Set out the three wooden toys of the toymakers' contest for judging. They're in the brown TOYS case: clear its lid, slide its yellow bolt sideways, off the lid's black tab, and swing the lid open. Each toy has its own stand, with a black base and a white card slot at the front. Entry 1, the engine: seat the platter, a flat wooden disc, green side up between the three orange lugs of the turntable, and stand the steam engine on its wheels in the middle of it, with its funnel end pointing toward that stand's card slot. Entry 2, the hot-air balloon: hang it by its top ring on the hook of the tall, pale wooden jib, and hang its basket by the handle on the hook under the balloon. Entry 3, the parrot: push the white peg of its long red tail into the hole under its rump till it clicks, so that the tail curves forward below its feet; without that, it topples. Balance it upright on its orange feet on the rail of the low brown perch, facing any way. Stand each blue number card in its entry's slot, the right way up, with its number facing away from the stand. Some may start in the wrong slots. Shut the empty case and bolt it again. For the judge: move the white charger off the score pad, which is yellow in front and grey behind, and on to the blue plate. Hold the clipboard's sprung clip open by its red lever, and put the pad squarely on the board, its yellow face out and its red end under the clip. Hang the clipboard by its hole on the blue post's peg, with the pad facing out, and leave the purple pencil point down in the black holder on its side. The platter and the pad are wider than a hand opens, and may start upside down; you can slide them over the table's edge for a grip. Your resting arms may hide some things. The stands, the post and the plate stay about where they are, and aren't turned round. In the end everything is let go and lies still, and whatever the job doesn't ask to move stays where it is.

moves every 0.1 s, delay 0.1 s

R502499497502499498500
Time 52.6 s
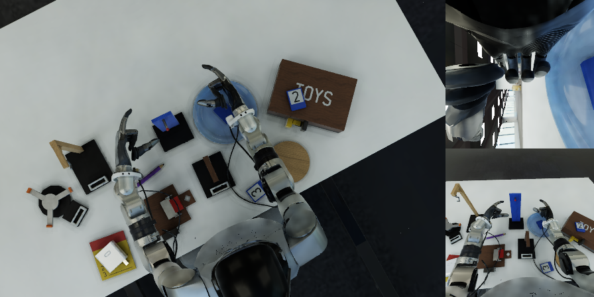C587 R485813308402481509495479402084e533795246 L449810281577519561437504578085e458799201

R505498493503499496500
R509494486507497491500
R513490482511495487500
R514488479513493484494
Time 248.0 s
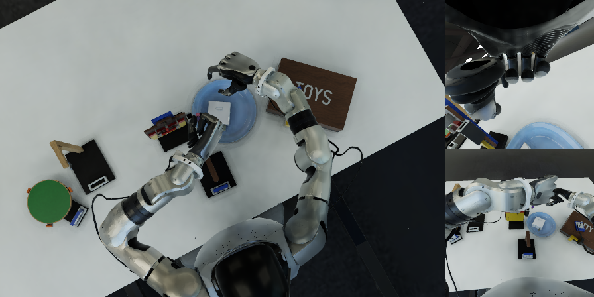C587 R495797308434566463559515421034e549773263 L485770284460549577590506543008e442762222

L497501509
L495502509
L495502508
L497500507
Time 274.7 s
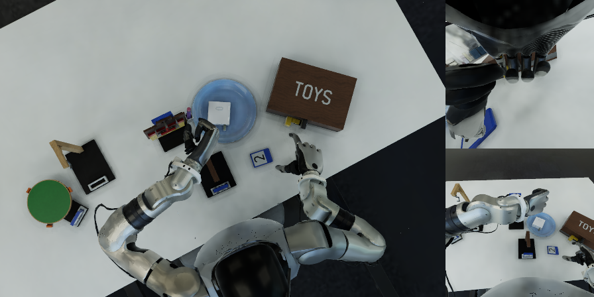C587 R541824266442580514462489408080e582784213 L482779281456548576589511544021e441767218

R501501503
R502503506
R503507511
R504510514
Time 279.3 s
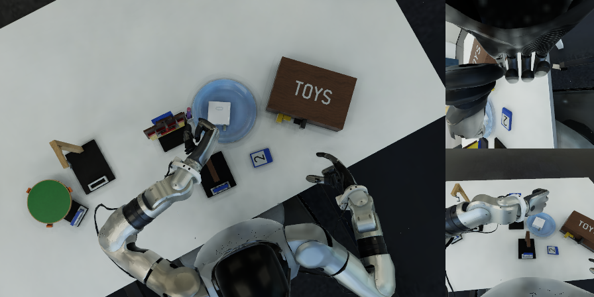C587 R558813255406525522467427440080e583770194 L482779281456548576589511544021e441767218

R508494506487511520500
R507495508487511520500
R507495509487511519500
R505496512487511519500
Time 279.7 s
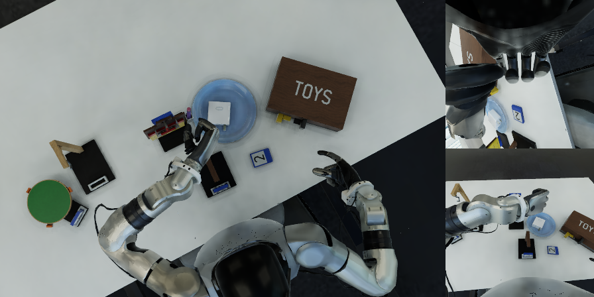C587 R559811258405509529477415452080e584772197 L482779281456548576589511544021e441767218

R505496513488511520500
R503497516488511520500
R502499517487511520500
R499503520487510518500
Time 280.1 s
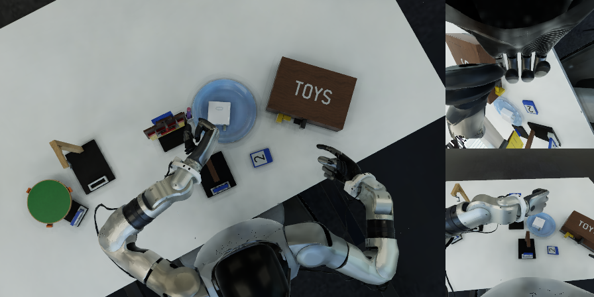C587 R560810264408492539493407464080e585775203 L482779281456548576589511544021e441767218

R499505520489508516500
R500505513492506511500
R500507509494504506500
R498507508496502503500
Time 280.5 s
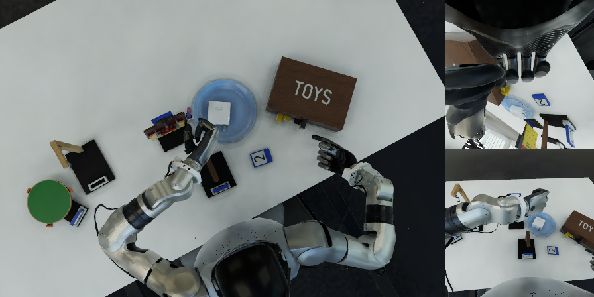C587 R559812271414482547505404473080e585779210 L482779281456548576589511544021e441767218

R497507508497501503500
R499506506497501502500
R500505505498501502500
R501503503
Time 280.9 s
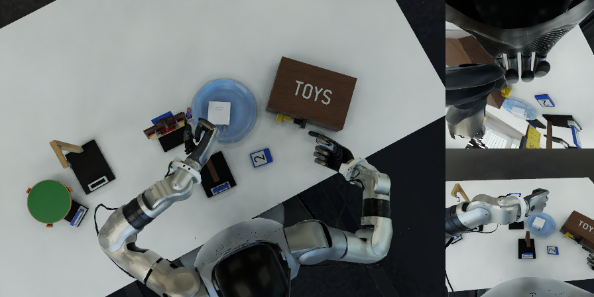C587 R557814274415481549507404475080e584781214 L482779281456548576589511544021e441767218

R501503503
R500503504
R499504505
R500502503
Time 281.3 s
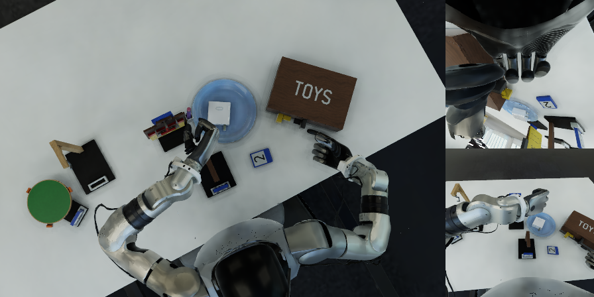C587 R557816276415481549508403475080e583782215 L482779281456548576589511544021e441767218

hold
R502499499
R502499499
R502499499
R502498500
R501498500
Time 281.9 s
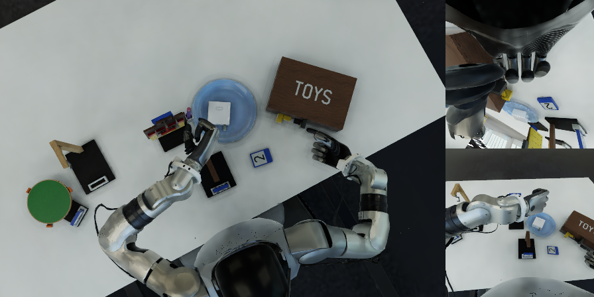C587 R556817276415481549507403475080e583783216 L482779281456548576589511544021e441767218

hold
hold
hold
hold
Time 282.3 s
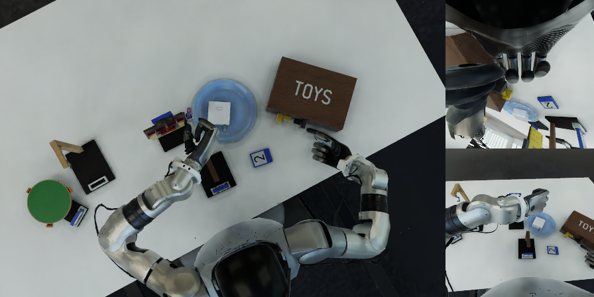C587 R557816276415480549508403476080e583783216 L482779281456548576589511544021e441767218

R498500502
R495501504500501500500
R490504507
R486505509499502500500
R485503508500501500500
R487500506
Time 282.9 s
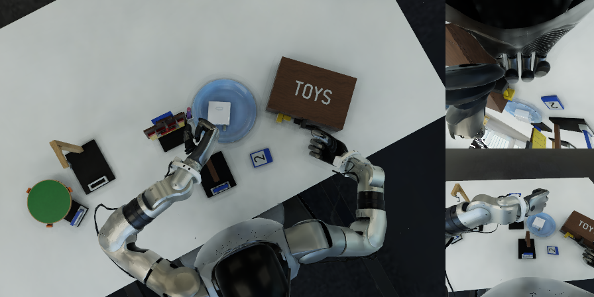C587 R554817279416481551507403476080e582784217 L482779281456548576589511544021e441767218

R489492503504499498500
R490484500508498496500
R492474499513497495500
R492468500517496494500
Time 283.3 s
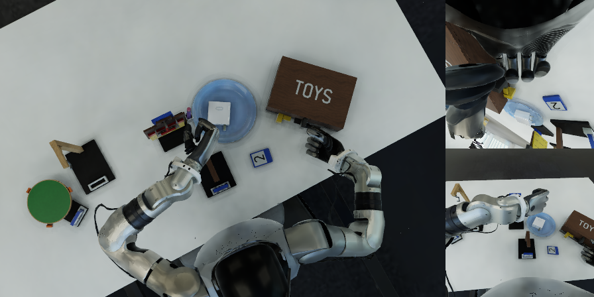C587 R552815280415484550502404472081e582785217 L482779281456548576589511544021e441767218

R493465503519496492500
R494464505521496491500
R496465509522496490500
R498467512523496489500
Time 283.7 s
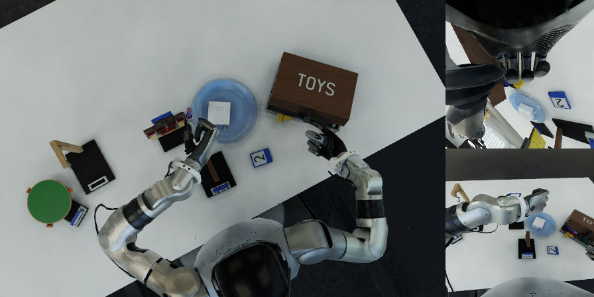C587 R551806280412484544494411455081e583783213 L482779281456548576589511544021e441767218

R501469515523496489500
R502471517522496489500
R504474520522497488500
R505476522522497488500
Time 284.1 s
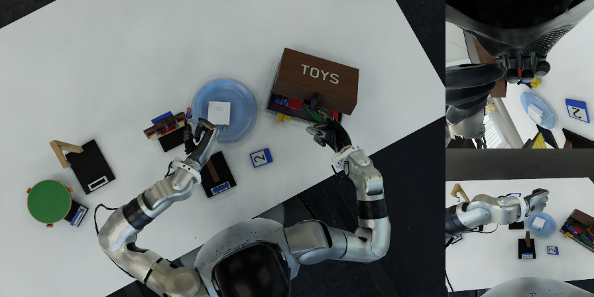C587 R552797284408486536486425435081e584781215 L482779281456548576589511544021e441767218

R507480525522497488500
R509483527522498488500
R510489529521498488500
R510493529520498488500
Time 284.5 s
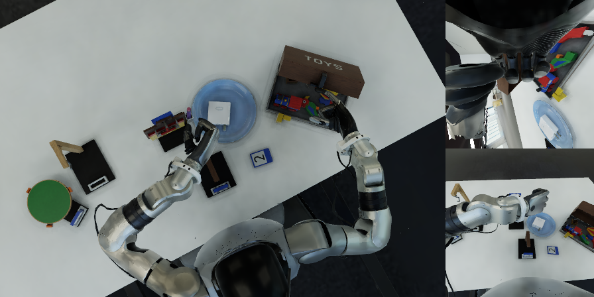C587 R553790293405489530481445419081e584781220 L482779281456548576589511544021e441767218

R508498521513499491500
R507501517511499492500
R507501516510499493500
R507501517510500493500
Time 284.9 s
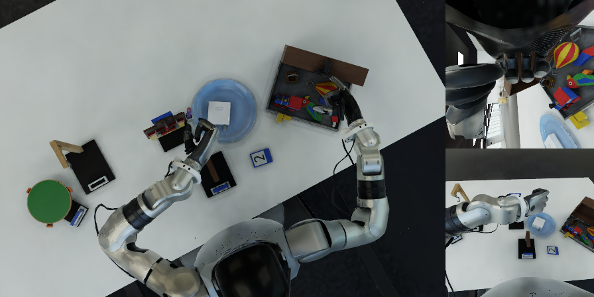C587 R556788301403493525479463410081e583782226 L482779281456548576589511544021e441767218

R505501512507500494500
R504502509506500494500
R503501509505500495500
R503501510505500495500
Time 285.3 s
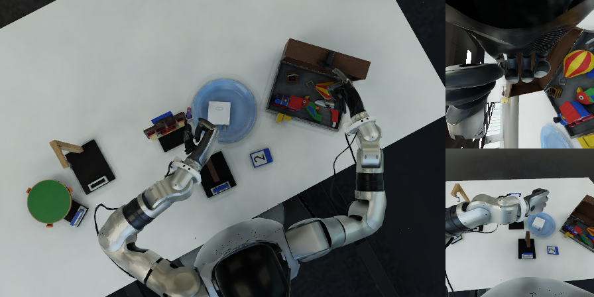C587 R557789304403495524478469407081e581783229 L482779281456548576589511544021e441767218

R503501510505500496500
R502501507504499496500
R502500506504499497500
R501500506504499497500
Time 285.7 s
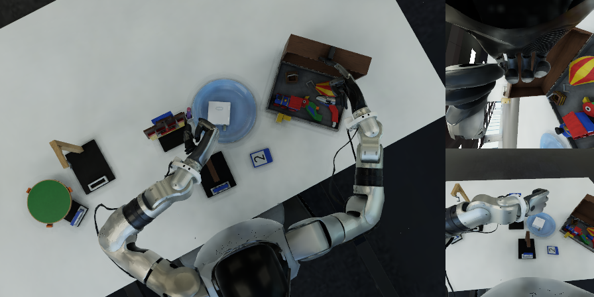C587 R558789307403497524478474406081e580783232 L482779281456548576589511544021e441767218

R500500505503500497500
R499499503502500498500
R499499501
R499499501
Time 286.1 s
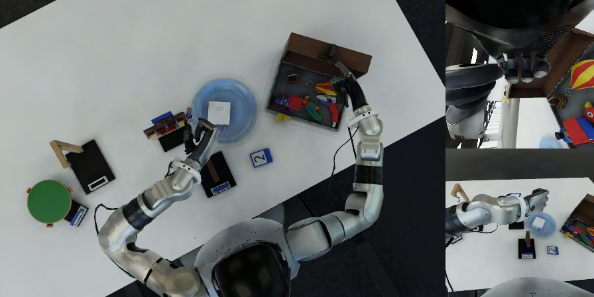C587 R559790307403499523478476405081e580783233 L482779281456548576589511544022e441767218

R499499501
R499499501
R499499501
R499499501
R499499501
hold
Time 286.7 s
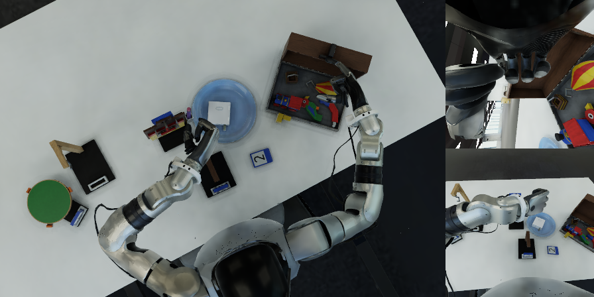C587 R559789308403499523477477405081e580783233 L482779281456548576589511544022e441767218

hold
hold
R501499497
R502499495
R509495488
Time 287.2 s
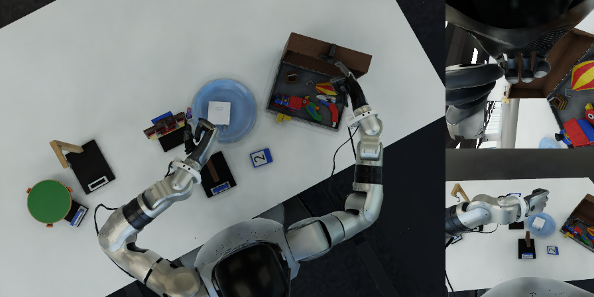C587 R559790307403500523477477405081e580783232 L482779281456548576589511544022e441767218

R515491483501500499500
R515490482501499495496
R511487486502499492500
R501492492502498486494
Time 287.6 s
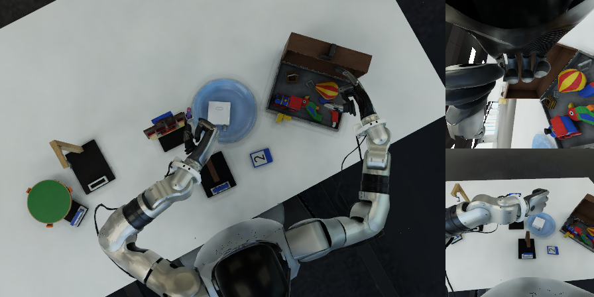C587 R564790302403504524476477406081e583781228 L482779281456548576589511544022e441767218

R494497496500498482500
R489504499499498478494
R489509499499499477500
R488515498498499477495
